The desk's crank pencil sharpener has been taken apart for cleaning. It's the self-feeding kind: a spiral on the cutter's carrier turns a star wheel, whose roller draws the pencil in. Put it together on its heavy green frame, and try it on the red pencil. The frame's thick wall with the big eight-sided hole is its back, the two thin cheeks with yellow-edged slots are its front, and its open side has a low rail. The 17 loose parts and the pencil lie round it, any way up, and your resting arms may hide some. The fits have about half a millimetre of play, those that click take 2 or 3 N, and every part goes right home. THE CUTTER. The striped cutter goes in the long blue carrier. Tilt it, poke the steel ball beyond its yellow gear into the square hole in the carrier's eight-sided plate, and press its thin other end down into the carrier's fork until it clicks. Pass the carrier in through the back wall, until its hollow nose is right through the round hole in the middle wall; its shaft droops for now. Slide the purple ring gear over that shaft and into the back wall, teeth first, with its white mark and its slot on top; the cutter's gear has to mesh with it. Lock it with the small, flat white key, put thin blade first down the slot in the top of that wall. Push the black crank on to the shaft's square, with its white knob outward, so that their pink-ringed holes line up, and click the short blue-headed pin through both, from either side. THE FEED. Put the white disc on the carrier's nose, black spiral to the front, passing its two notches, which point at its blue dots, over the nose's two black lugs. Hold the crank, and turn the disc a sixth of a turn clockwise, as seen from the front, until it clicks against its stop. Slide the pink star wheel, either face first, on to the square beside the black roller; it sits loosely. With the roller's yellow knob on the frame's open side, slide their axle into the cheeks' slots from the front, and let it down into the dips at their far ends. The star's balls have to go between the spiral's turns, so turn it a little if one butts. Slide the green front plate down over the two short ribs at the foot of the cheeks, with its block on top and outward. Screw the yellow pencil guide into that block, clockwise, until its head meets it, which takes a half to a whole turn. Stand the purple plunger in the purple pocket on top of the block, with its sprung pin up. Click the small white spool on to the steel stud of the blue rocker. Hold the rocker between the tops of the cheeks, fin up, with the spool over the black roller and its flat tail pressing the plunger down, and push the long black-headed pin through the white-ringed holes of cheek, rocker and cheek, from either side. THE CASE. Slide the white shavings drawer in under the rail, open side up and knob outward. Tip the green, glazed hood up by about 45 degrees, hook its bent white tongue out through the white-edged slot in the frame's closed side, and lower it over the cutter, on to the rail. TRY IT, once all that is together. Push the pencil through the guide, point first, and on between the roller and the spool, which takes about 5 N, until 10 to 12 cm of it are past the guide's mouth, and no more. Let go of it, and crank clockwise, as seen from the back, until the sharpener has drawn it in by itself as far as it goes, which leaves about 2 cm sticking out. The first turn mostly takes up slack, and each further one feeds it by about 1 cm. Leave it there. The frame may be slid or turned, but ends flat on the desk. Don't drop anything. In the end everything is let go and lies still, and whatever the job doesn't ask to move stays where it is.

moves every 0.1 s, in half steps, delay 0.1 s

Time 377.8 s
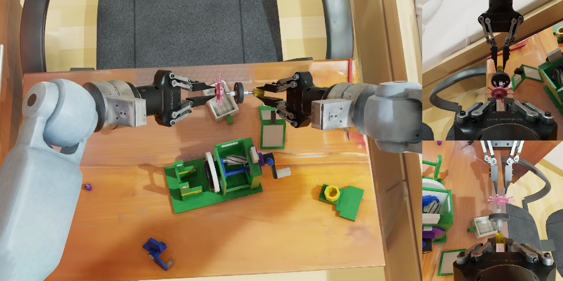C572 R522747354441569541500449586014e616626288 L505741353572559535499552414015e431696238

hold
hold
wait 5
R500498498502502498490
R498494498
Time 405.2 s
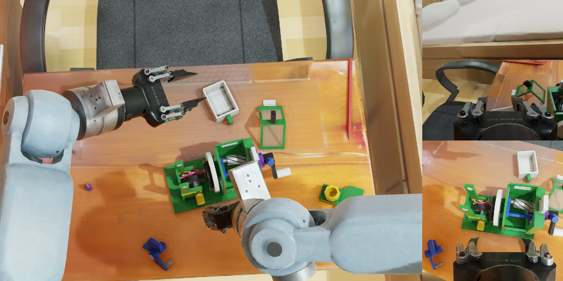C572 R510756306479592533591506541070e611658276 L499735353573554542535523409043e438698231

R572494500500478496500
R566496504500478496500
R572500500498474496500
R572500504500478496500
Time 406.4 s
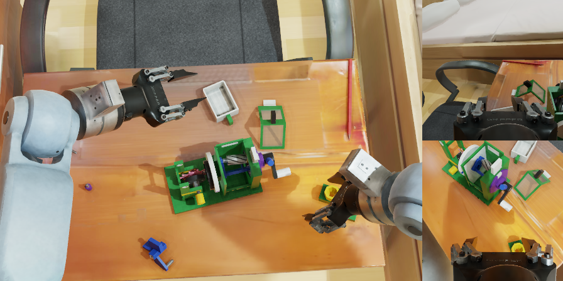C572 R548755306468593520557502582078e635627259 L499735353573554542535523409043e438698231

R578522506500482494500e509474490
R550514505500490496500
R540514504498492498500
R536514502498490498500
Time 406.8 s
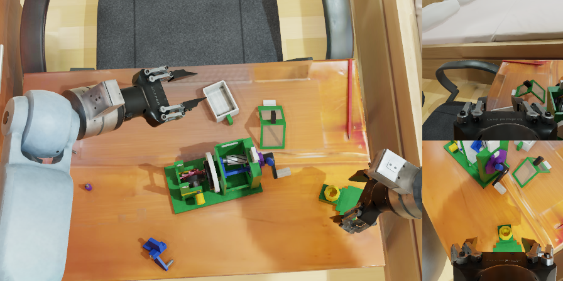C572 R558758307468593516547501588078e636624258 L499735353573554542535523409043e438698231

R544516504500490496500
R536514502500492498500
R530512502500496498500
R526508501500496498500
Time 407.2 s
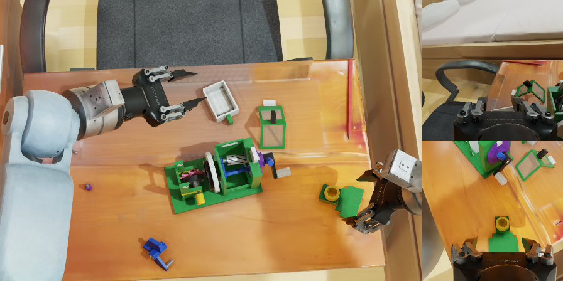C572 R564761307467594513540501592078e636623258 L499735353573554542535523409043e438698231

R522506499
R524508501500496498500
R524508501
R522508501498496498500
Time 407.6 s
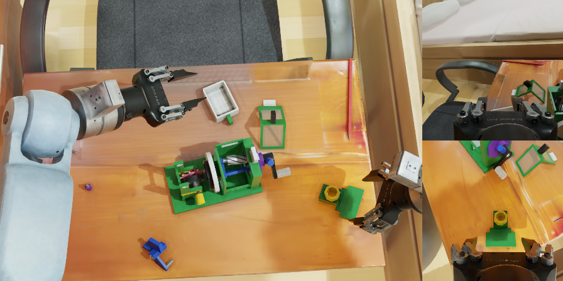C572 R567762307467594513536500593078e637623257 L499735353573554542535523409043e438698231

R514504501
R510502503
hold
R504502500
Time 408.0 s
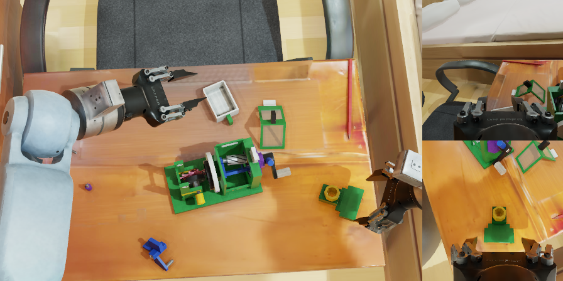C572 R569763307468594511535501594078e637623257 L499735353573554542535523409043e438698231

R504502500
R504502500
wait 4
R492522504
R484544505
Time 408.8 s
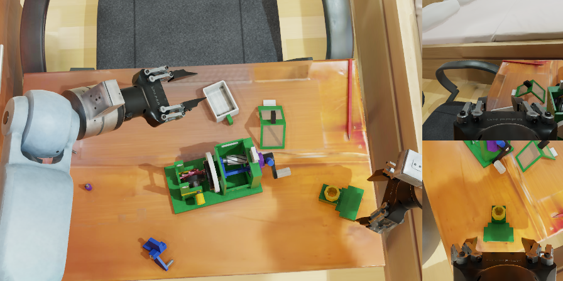C572 R569763307468594511535501594078e636623258 L499735353573554542535523409043e438698231

R484550503
R492544502
R496530502
R498520500
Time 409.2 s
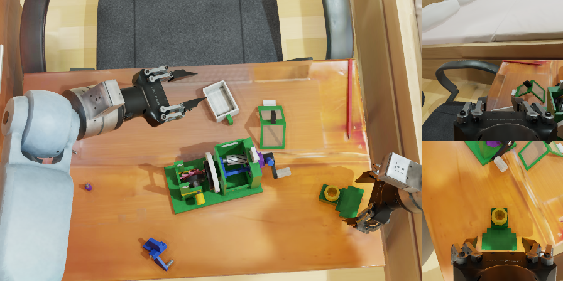C572 R565772308468594511535501594078e633628264 L499735353573554542535523409043e438698231

R500510500502502500473
R500504500502502500473
R500500498500500500480
R500500500500500500490
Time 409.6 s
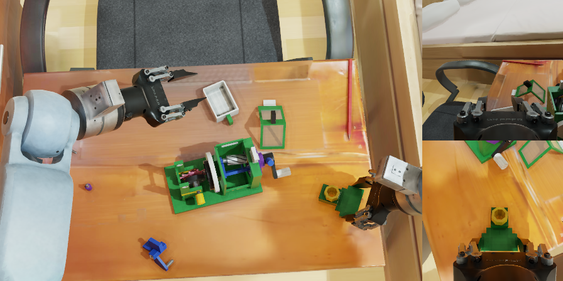C572 R565774308468594512535500594062e632629265 L499735353573554542535523409043e438698231

R500500500500500500490
R500500500500500500490
R500482500
R500464500
R498454502
R496452502
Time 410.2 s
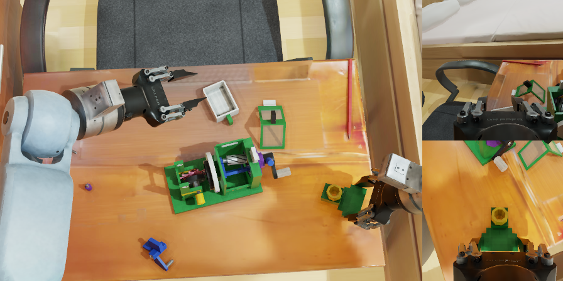C572 R566770308468594512535500594062e633627263 L499735353573554542535523409043e438698231

R496470502
R496488502
hold
hold
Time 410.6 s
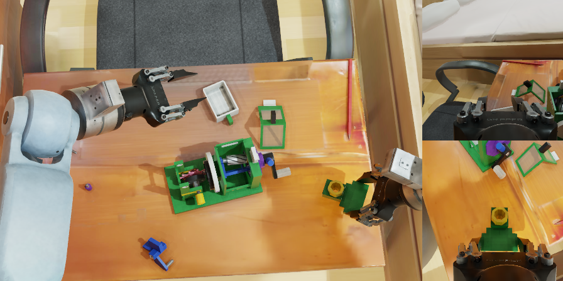C572 R565765308468594512535500594062e635625261 L499735353573554542535523409043e438698231

hold
R492492528502494498490
R487484555504488498490
R482480573506486498490
R484480573506486496490
R482480571506484494490
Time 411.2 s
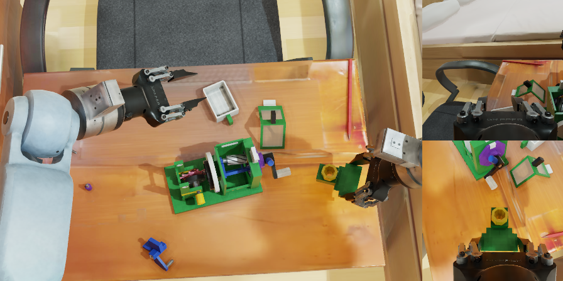C572 R562762317468594511527498596062e632625266 L499735353573554542535523409043e438698232

R480480569508484496490
R476480567508484496490
R472480565506484496490
R468478564506484496490e476510533
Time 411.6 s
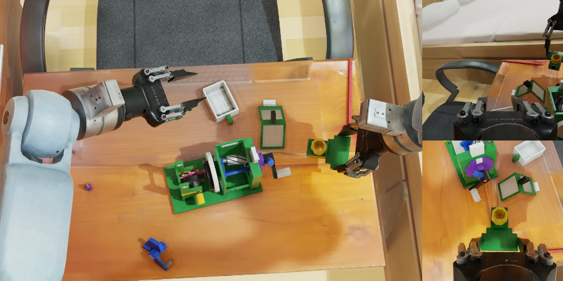C572 R558758330469594511515493599062e628625274 L499735353573554542535523409043e438698232

R467478562508484496490e476510533
R461480558506484496490
R459480552506482496490
R453478551508482496490
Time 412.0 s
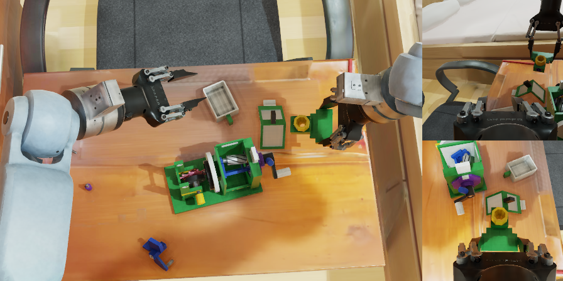C572 R550754341470595512503489599062e623626281 L499735353573554542535523409043e438698232

R449478547506482496490
R448478543506484496490
R448478541508484496490
R442478535506482494490
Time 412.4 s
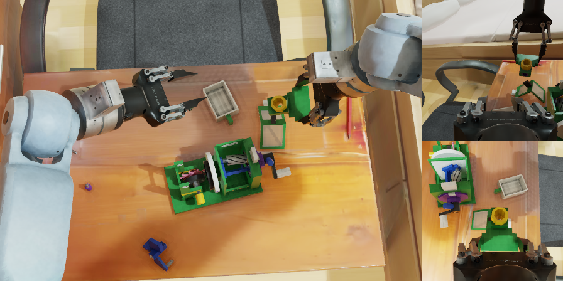C572 R540750349471595512490484598062e615625289 L499735353573554542535523409043e438698232

R442480531506482496490
R440480529506484496490e464508528
R443482523506486496490e465510526
R435482518506486498490
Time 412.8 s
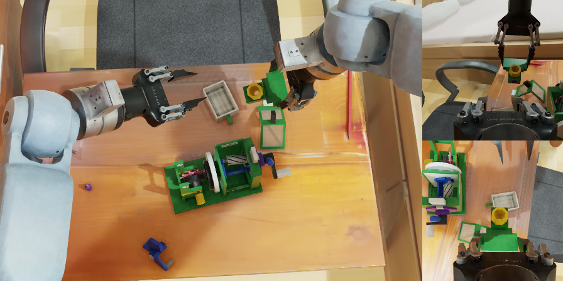C572 R528745355473595513478481596062e608624296 L499735353573554542535523409043e438698232

R463490512502492498490
R473490513502494498490
R475492511502494498490
R467490508504492498490
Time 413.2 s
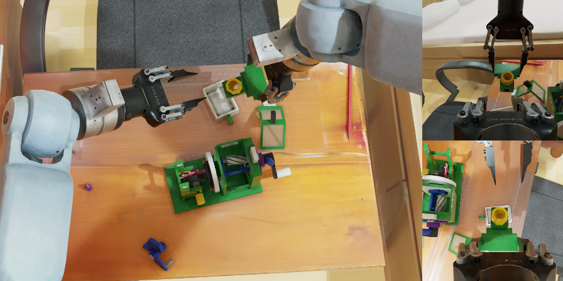C572 R520743357473595513471479593062e603625300 L499735353573554542535523409043e438698232

R475494509502494498490
R482494507
R486496507502496498490
R486496505
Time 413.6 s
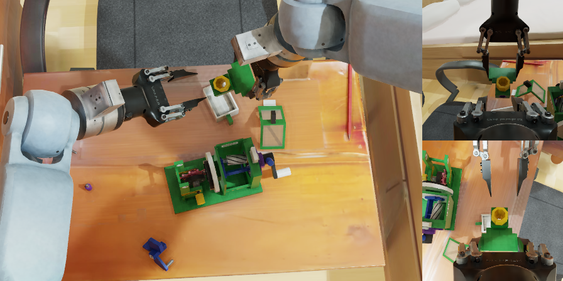C572 R515742358473595513467478592062e600624302 L499735353573554542535523409043e438698232

R486496505502496500490
R486496505
R488496505
R492498504
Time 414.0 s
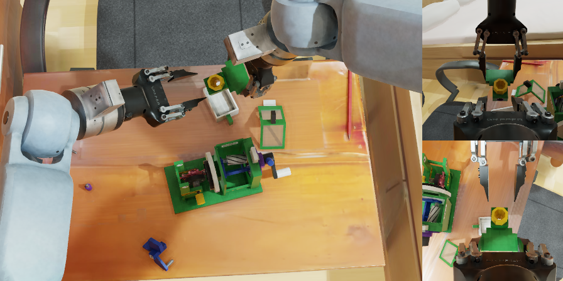C572 R512741358473595514465477591062e598624303 L499735353573554542535523409043e438698232

hold
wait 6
R492492496
R485486489
R477484485
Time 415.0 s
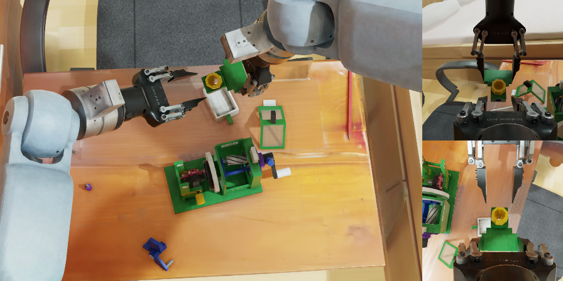C572 R511740359474595514466477591062e597624303 L499735353573554542535523409043e438698232

R477486483
R483488487
R485490489
R488492493
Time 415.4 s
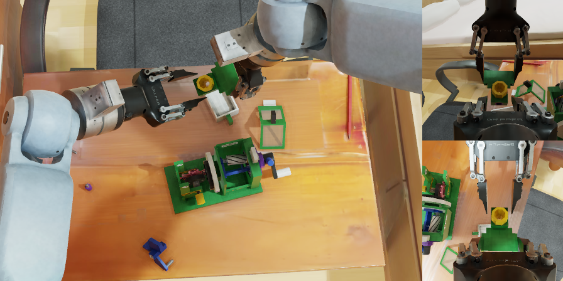C572 R508738356473595514466477591062e597623304 L499735353573554542535523409043e438698232

R490494493
R494496496
R496500496
R496500496
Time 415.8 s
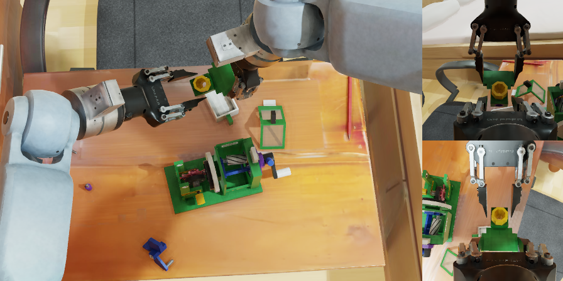C572 R507737356473595514465477591062e596622304 L499735353573554542535523409043e438698232

hold
hold
hold
hold
L500500500500500500476
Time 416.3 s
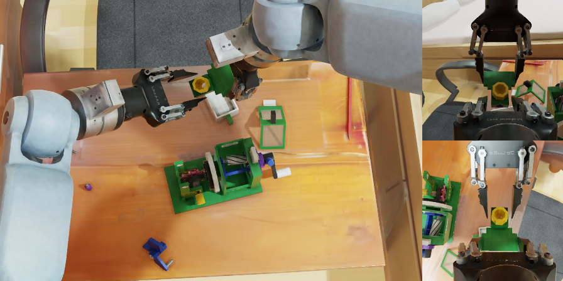C572 R506737355473595514465477591062e596622304 L499735353573554542535523409043e438698232

L500500500500500500476
L500500500500500500482
L500498500500500500490
L500500500500500500490
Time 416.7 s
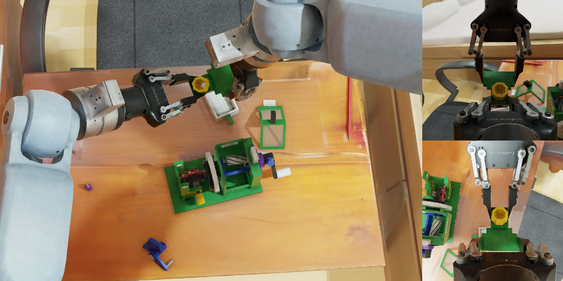C572 R506737355473595514465477591062e596622304 L499735353573554542534523409030e438698232

L500500500500500500490
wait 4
R500500500500498500514
R500500500500498500511
R502500500500500498509
R504500502
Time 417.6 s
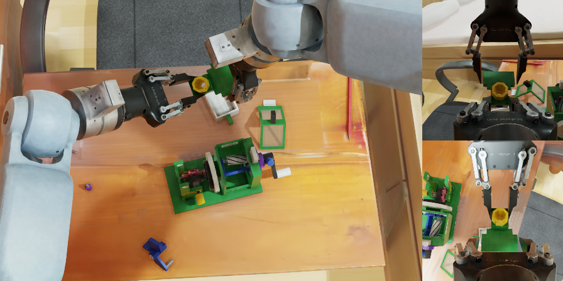C572 R506737355473595514465477591071e596622304 L499735353573554542534523409030e438698232

hold
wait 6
R504484498
R510468497
R512458495
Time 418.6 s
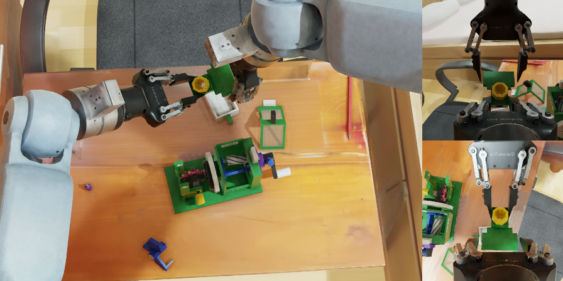C572 R507736355474596514465477591072e596622304 L499735353573554542534523409030e438698232

R512456495
R529470478498496498500
R550486463494490494500
R548500461492490494500
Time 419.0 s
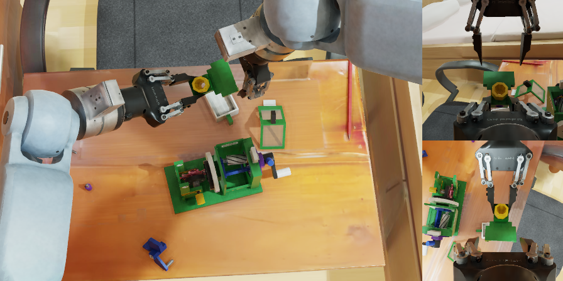C572 R512728352475596512462479590072e601616302 L499735353573554542534523409030e438698232

R546506462494492494500
R550512459494490494500
R550514457492490494500
R530508474494496496500
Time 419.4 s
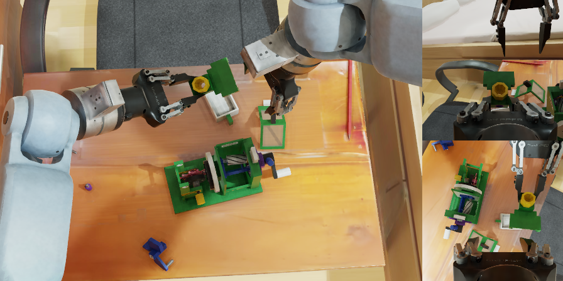C572 R522730345479598506455485588072e606614299 L499735353573554542534523409030e438698232

R519514483496498496500
R519522483498496498500
R519524481496496498500
R517520485
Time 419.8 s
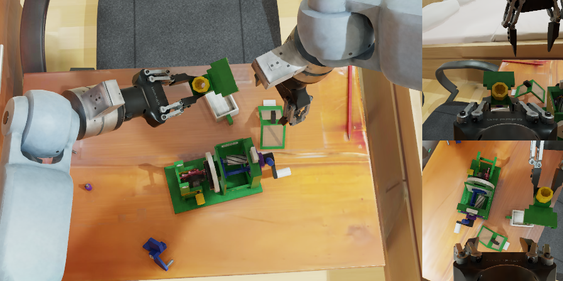C572 R526733341482598503452488587072e607613298 L499735353573554542534523409030e438698232

R513516491498498498500
R512514493
R510512493
R510512493498498500500
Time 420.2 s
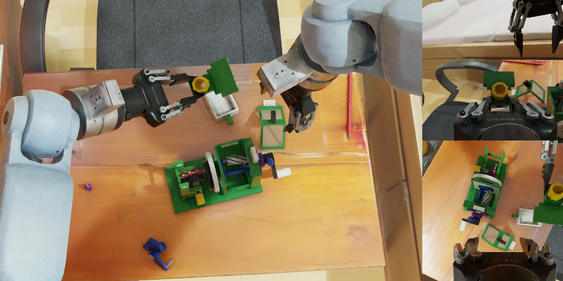C572 R529736339483599502451490587072e608614297 L499735353573554542534523409030e438698232

R511514491
R510512493
R506506496
hold
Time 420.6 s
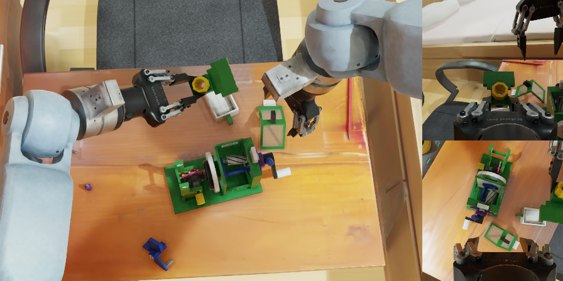C572 R530737338483599501450491586072e608615297 L499735353573554542534523409030e438698232

hold
hold
L502496502500498498490e500500496
L506488506499492490490e498500494
L509476511495486480490e499500490
